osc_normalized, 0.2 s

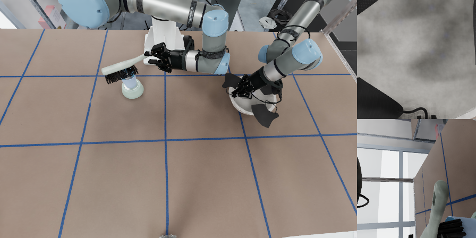R 299 -67 230, -36 -90 -24, 5 24 -97, 39. L 404 339 94, -7 -41 -91, 98 -19 1, 16. Camera 803 5 703, -41 7 -91, 6 100 5

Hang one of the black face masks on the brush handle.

[0.010, -0.029, 0.121, 0.239, -0.094, 0.001, 0.09, 0.000, 0.000, 0.000, 0.000, 0.000, 0.000, 0.62]
